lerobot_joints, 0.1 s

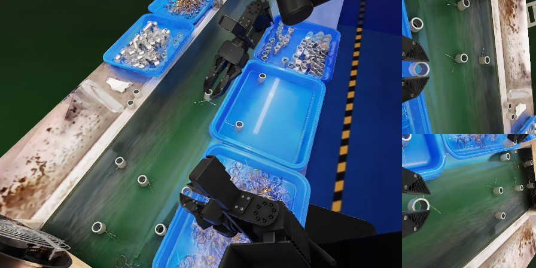R joints -3 -77 30 -100 -40 6 39, 416 -296 95, 31 64 -70, 90 -43 0, 24. L joints -2 28 -40 -134 64 54 63, 356 21 105, 68 -21 -71, -28 -96 1, 24. Camera 282 142 596, 18 -49 -85, -94 -34 0
{"right_j1.pos": -3.1, "right_j2.pos": -77.2, "right_j3.pos": 30.1, "right_j4.pos": -100.1, "right_j5.pos": -40.2, "right_j6.pos": 5.6, "right_j7.pos": 39.4, "right_grip.pos": 22, "left_j1.pos": -1.6, "left_j2.pos": 27.7, "left_j3.pos": -39.8, "left_j4.pos": -133.8, "left_j5.pos": 63.6, "left_j6.pos": 53.7, "left_j7.pos": 62.7, "left_grip.pos": 22}

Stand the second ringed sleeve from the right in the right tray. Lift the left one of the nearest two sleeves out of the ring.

{"right_j1.pos": 1.6, "right_j2.pos": -82.2, "right_j3.pos": 30.4, "right_j4.pos": -97.1, "right_j5.pos": -41.3, "right_j6.pos": -3.4, "right_j7.pos": 41.7, "right_grip.pos": 12, "left_j1.pos": -5.4, "left_j2.pos": 30.4, "left_j3.pos": -42.9, "left_j4.pos": -135.0, "left_j5.pos": 63.6, "left_j6.pos": 57.6, "left_j7.pos": 56.4, "left_grip.pos": 13}
